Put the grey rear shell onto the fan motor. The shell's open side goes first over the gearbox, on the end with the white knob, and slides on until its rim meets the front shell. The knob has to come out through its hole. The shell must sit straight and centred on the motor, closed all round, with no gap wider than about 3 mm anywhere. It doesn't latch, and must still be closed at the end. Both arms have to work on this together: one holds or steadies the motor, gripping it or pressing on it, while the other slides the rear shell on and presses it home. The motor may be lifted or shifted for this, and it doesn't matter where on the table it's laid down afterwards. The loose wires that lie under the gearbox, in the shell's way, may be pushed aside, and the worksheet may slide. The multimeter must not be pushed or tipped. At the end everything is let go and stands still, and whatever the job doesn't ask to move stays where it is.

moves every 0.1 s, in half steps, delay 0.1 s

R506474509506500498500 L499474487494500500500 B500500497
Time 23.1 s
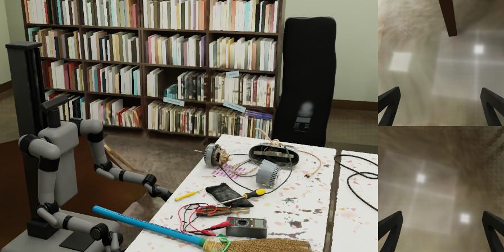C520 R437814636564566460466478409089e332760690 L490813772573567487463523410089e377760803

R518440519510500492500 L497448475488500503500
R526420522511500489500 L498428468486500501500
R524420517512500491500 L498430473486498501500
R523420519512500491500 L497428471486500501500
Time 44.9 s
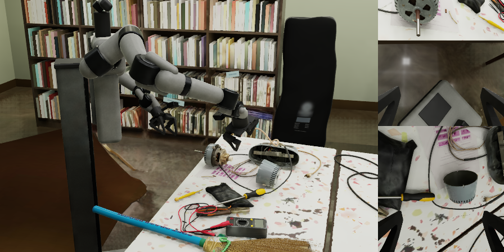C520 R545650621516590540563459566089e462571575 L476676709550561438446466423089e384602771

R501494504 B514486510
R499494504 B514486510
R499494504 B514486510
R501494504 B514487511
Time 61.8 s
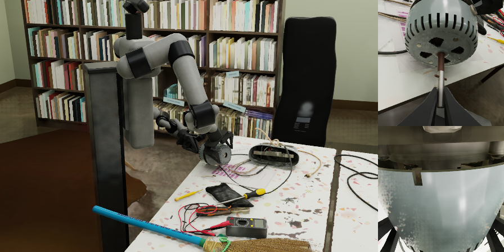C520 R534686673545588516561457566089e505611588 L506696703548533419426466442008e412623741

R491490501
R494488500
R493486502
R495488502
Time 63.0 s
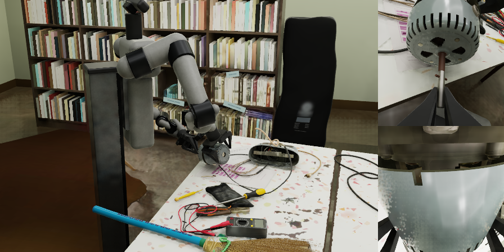C520 R533686673544588515562458566089e505611588 L505696703547533418425466443008e412623741

R499492504 L504496501
R499494504 L504496501
R500494504 L504496501
R500494504 L504496501
R500494504 L504496501
R500494504 L504496501
R500494504 L504496501
R500494504 L504496501
R500494504 L504496501
R500494504 L504496501
R497496507499502497490 L504496501
R496498509 L504496501
R495502513498502495490 L502496501
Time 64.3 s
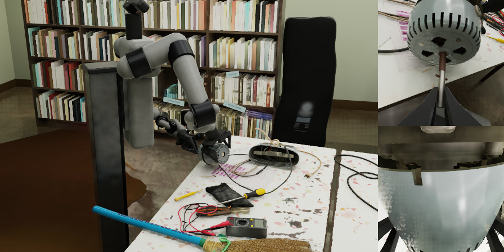C520 R532686673544588514563458566089e506611589 L505696703548533419426466442009e412623741

R498504510496504494490 L503494499
R498504510 L503494499
R502504507497502497490 L503494499
R500506504 L501494498
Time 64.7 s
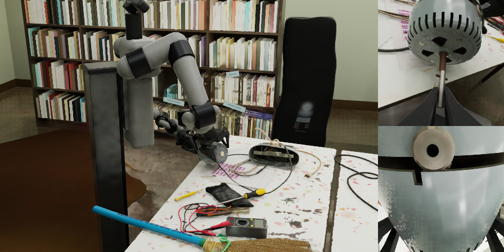C520 R531686675547588512563458565089e506613593 L506696703548533419426466442009e412623741

R498506506 L501494498
R501508503502500501490 L501492496502500501492
R503512499505500504490 L502490494505502504492
R503514497510500508490 L502488494510502508492
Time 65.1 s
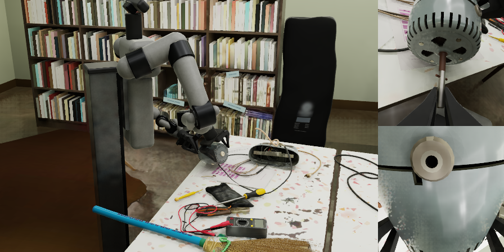C520 R531687676547587512563457565089e506614593 L506696704548535420426466441008e412622741

R503516493513500511490 L501486492511502511492
R503518493515498512490 L500486489512502513492
R501518492513498511490 L500486489513502511492
R498512495508500507490 L498490493508502507492
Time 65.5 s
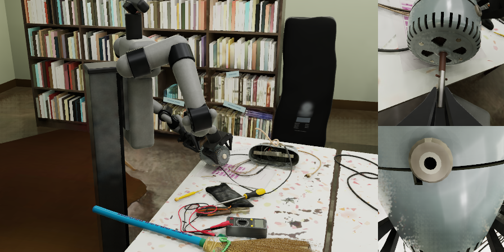C520 R533690675540589520567457561089e502614587 L507694703545546424430466437008e413618745

R496512494508500507490 L497490492506504507492
R498514495511498511490 L499490491509502510492
R498512495508498507490 L499490491506502507492
R495510496506500507490 L497492492505502504492
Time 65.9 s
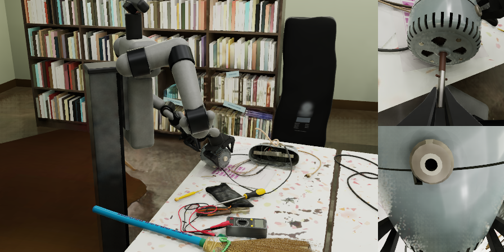C520 R534691674536590525568457559089e501614584 L508693702543552426432466436008e414616747

R495510496506500507490 L497492492506502507492
R495510496506500507490 L498492493506504507492
R494510498506498507490 L498492493504504506492
R494508498505498504490 L497494492
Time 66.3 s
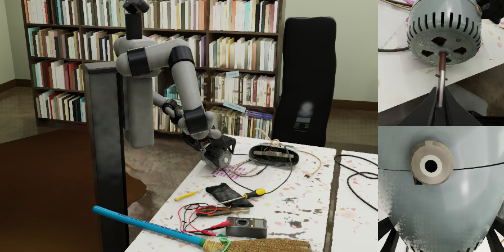C520 R534693673533590528570457557089e500614583 L508692702541557428433465435008e415614748

R494506498 L496494494
R492504499 L494494493
R494504500 L494496493
R494506498 L494496493
